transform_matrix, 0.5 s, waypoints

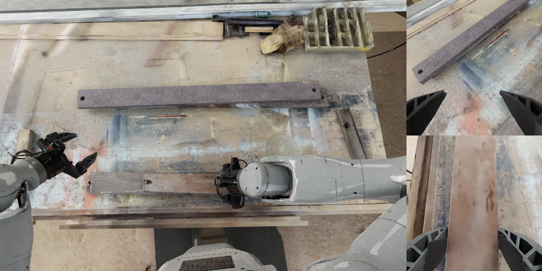R 213 -61 42, 4 41 -91, 99 -11 0, 59. L 360 357 144, 51 -39 -77, -71 -69 -13, 79. Camera 169 -16 911, 24 1 -97, -9 -100 -3
right matrix: 0.096 0.994 0.043 0.213 0.905 -0.105 0.411 -0.061 0.413 -0.001 -0.911 0.042; gripper: 0.059
left matrix: 0.476 -0.713 0.515 0.360 -0.614 -0.688 -0.386 0.357 0.629 -0.132 -0.766 0.144; gripper: 0.079

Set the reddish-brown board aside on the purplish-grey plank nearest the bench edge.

right matrix: 0.095 0.995 0.041 0.212 0.908 -0.103 0.405 -0.063 0.407 -0.001 -0.913 0.034; gripper: 0.039
left matrix: 0.469 -0.727 0.502 0.366 -0.630 -0.673 -0.386 0.356 0.619 -0.135 -0.774 0.143
